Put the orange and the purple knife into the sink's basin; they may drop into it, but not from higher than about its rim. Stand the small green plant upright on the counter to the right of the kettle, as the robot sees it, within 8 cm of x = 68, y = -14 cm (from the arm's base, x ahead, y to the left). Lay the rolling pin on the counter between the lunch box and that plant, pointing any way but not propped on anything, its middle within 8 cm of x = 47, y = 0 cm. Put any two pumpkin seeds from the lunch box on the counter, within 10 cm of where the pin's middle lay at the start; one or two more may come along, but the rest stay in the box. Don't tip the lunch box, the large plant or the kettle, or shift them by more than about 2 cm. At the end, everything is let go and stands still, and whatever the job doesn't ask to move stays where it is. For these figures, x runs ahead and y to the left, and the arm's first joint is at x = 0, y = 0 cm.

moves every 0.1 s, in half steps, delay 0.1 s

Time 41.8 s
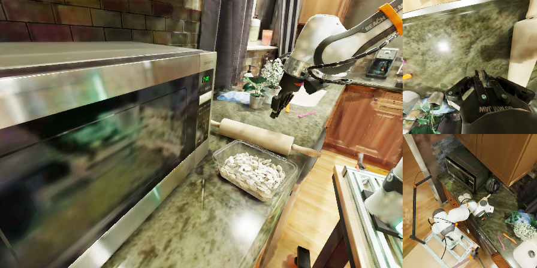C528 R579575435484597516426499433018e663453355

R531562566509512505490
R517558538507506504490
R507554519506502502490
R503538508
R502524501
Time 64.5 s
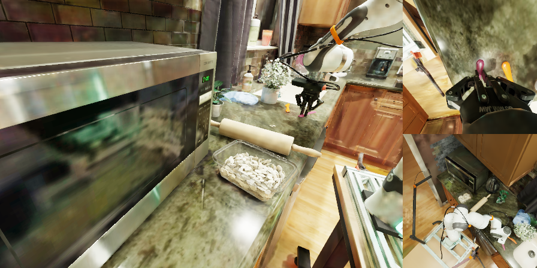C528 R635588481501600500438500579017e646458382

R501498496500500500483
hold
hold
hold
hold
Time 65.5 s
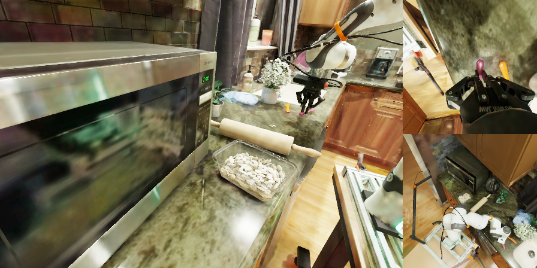C528 R635582480500600502437498577017e648456379

R507458501497506497490
R507478501495506496490
R507492504497506495490
R507496504495506493490
R507496504497504495490
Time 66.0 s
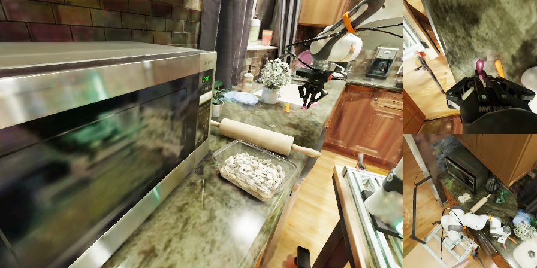C528 R635578480498600502437498578017e652455375

R505496507497504495490
R503496508
R502500507
R500502506
R500506503
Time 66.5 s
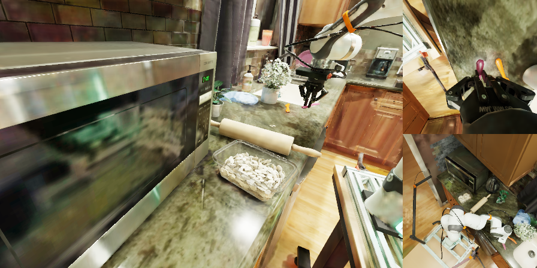C528 R636576480500600500439500579017e651455375

R499504502
hold
hold
hold
hold
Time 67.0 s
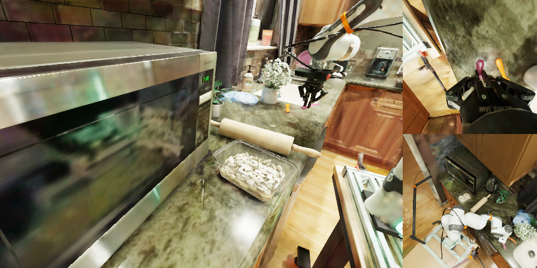C528 R636577480501600500438501579017e650455377

hold
R510492522504496498490
R521484547507492495490
R538480588509486489490
R554478619513480485490
R566488648514474483490
R573496664516472482490
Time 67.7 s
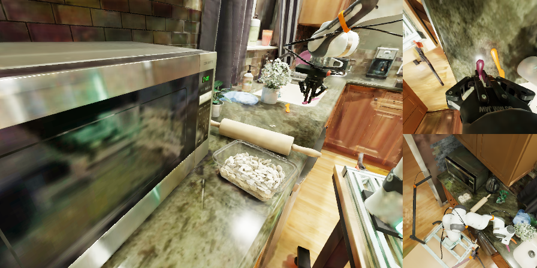C528 R641572493506600507434499575017e647458382

R572508674516470482490
R570518680516470485490
R564526684516468487490
R560532685516468487490
R555550673515470489490
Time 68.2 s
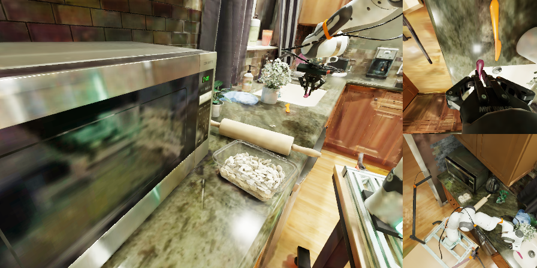C528 R655571522515597518423500564017e640467398

R550566661515470489490
R537590629511478493490
R528606603507486498490
R517618572506490502490
R511620554505492504490
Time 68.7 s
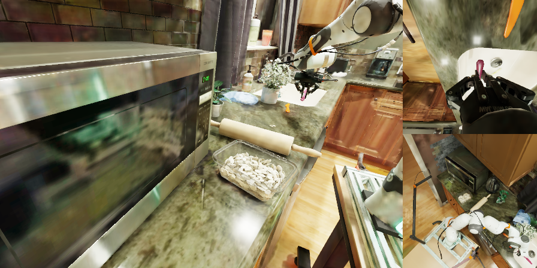C528 R662586542520595524417503556017e638482415

R509606542503494505490
R508588533503494505490
R505554528505494507533
R506528524505494507533
R504510520505496507533
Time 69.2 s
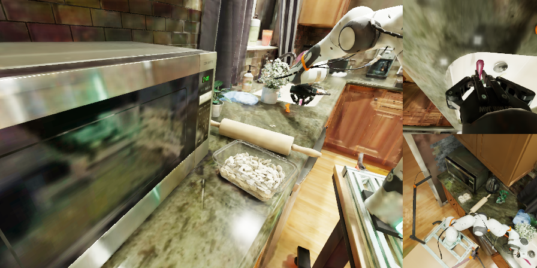C528 R662601545520595524416504555027e638491422

R503502515505496507523
R502502513505496507514
R504504511503496508500
R505506510503496505500
R505504507
